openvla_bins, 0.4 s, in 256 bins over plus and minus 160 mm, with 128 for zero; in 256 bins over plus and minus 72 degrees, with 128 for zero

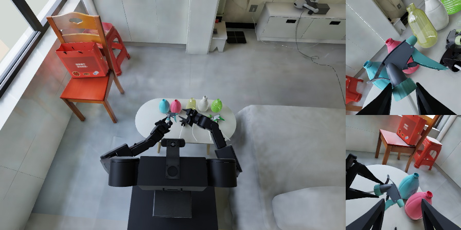R 61 -10 1193, -80 -34 50, 45 -88 12, 49. L -36 33 1281, 43 -60 67, 66 72 22, 33. Camera 1261, -1 -50 -86

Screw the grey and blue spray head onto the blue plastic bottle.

96 124 123 133 120 103 92 115 112 109 171 113 155 38
